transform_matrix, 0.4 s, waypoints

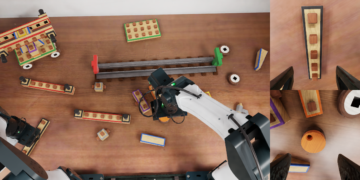R 244 -89 75, 0 1 -100, 12 -99 -1, 74. L 182 424 64, 2 -1 -100, 47 88 0, 67. Camera 31 29 898, 35 0 -94, -3 -100 -1
right matrix: 0.993 0.120 -0.002 0.244 0.120 -0.993 0.006 -0.089 -0.001 -0.006 -1.000 0.075; gripper: 0.074
left matrix: -0.882 0.470 0.025 0.182 0.470 0.883 -0.011 0.424 -0.027 0.002 -1.000 0.064; gripper: 0.067

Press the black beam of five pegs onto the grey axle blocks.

right matrix: 0.993 0.121 -0.002 0.244 0.121 -0.993 0.005 -0.089 -0.001 -0.005 -1.000 0.075
left matrix: -0.886 0.464 0.003 0.178 0.464 0.886 -0.003 0.425 -0.004 -0.001 -1.000 0.060
